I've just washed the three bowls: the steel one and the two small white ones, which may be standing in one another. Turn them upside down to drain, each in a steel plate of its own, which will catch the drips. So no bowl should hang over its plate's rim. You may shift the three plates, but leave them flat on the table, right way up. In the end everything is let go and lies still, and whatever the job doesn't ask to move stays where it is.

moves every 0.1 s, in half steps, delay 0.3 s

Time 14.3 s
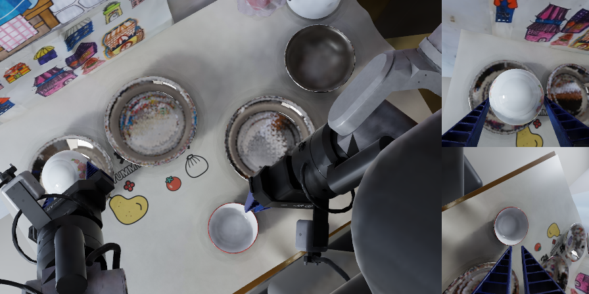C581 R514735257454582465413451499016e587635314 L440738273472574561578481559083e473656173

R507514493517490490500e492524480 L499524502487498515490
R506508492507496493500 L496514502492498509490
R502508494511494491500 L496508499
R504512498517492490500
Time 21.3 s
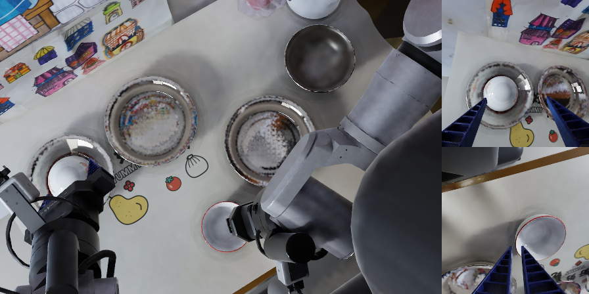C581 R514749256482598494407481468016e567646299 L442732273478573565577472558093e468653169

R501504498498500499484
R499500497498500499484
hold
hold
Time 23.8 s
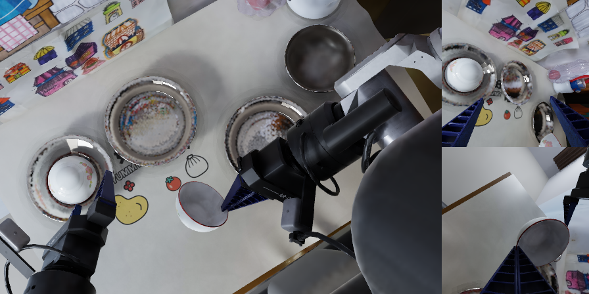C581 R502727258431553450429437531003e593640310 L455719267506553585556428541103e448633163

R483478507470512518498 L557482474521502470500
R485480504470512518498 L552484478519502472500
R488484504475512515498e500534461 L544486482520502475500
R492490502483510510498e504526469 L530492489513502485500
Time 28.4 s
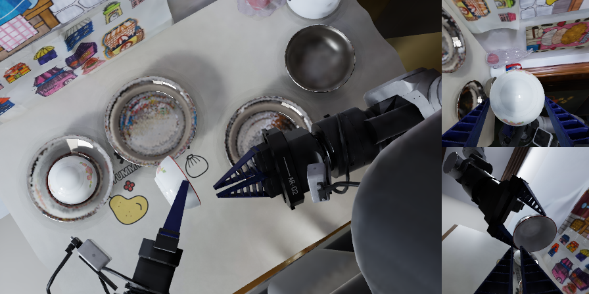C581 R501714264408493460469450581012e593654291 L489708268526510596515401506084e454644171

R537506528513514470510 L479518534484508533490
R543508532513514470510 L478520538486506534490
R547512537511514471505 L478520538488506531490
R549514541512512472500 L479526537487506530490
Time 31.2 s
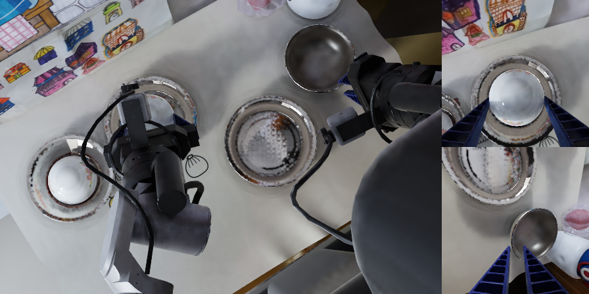C581 R552737309463589526450458576021e633645272 L472744298486575564597499523083e477662195

R506512502505506489500 L496498502e484496506
R506512499504506488500
R504508501504504491500
R503504499
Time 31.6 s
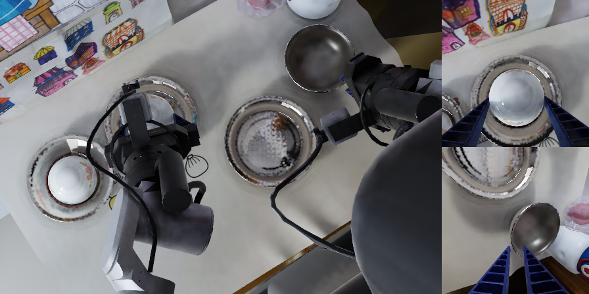C581 R553738311472591531449459576021e629648271 L472745298485575564597499524083e476662195

R504504498
R502504497
R502502497
hold
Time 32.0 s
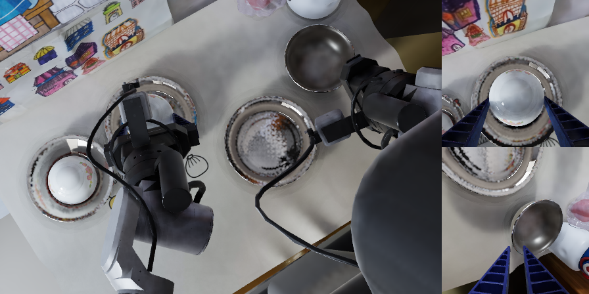C581 R554739311477591533450459576021e626651269 L472745298485575564597499523083e476662196

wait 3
L500516500
L502532501
L504534501
L502528501
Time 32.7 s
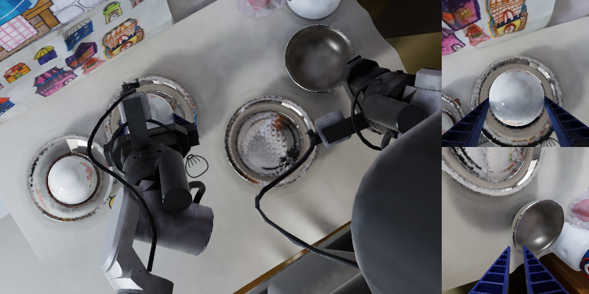C581 R554740311477592533449460576021e626651269 L471745298485575564597500523083e476662196

R499518504 L499520502
R497534508498500499500 L499516502
R494538513 L501510503
R490536515 L502508501e490496508
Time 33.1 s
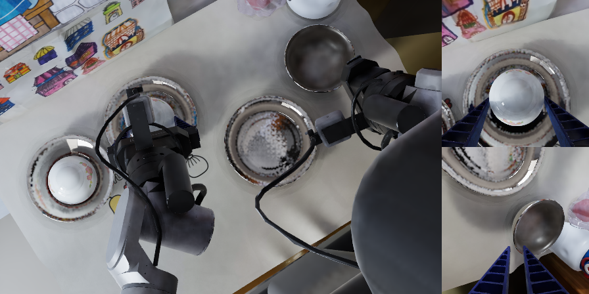C581 R554741311477592533449460576021e626651269 L472752298485575564597500523083e478662199

R491536513501500498493 L502502501500500500514e485496507
R492536512501500498494 L500500500499502502510
R492530512 L502482501500500500505
R495524511 L502464501
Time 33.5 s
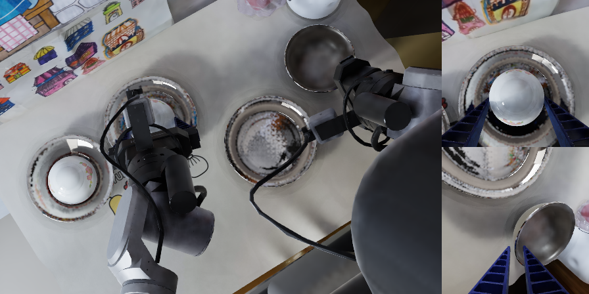C581 R553748313478592533449460577020e622653270 L472754298485575564597500524085e477662200

R494516508 L504446501
R497512505 L506434499
R495508504 L504444501
R496504502499498502484 L506474502
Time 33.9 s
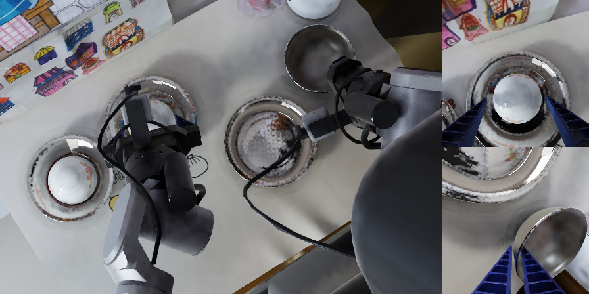C581 R552754315479592533449461576016e618655271 L471748299484576563597500524093e475662199

R496500502499498502484 L504496498
R501500503500500500493 L503502495
R501500503500500500493 L502502497
R501500503500500500493 L502502497
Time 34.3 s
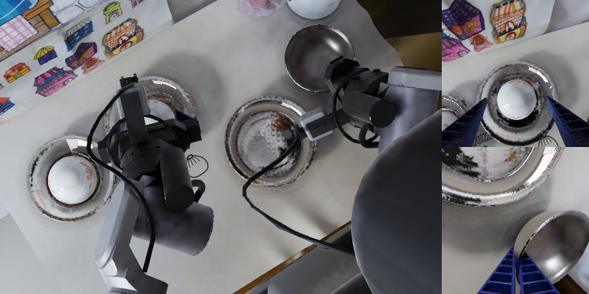C581 R551755315478592533449461576007e617656271 L471740299484575564597500523093e472660196

R501482503 L502502497
R501464503
R490454493488510506493
R484454484476520513493
R477454487474522516493
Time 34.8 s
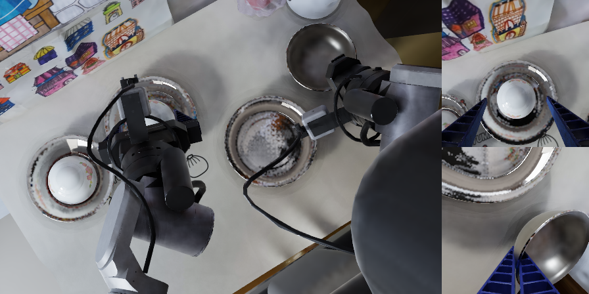C581 R552753316478592532449461577007e618655272 L472740299485575564597500523093e472661195

R476456486474522516493
R474456485474522516493
R473456483473522515493
R471458482473522515493
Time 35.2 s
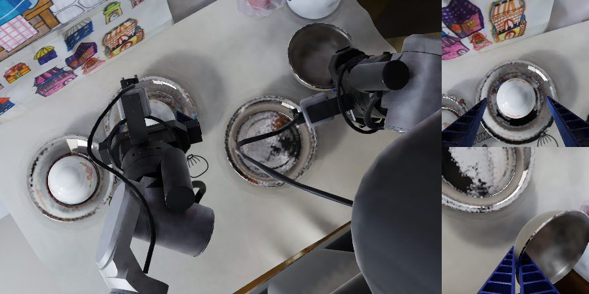C581 R549744311474595519463472589007e621653275 L472740299485575564597500523093e472661195

R470460484474522516493
R470462479474522513493
R470464479474522513493
R464464478474522516493
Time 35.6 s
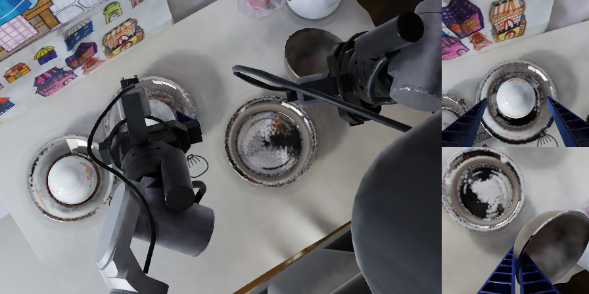C581 R543736306466594503481489598007e622651277 L472740299485575564597500523093e472661195

R467468477473522515493
R467470474471522514493
R467472477473522515493
R467474477473522515493
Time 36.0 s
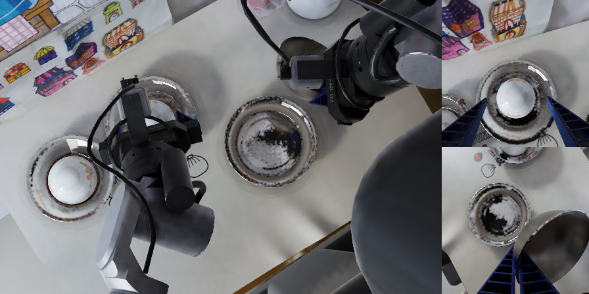C581 R537729301456589491497509600007e621652277 L472740299485575564597500523093e472661195

R469478478471524514493
R467478477471524514493
R469480478471524514493
R469482481473524515493
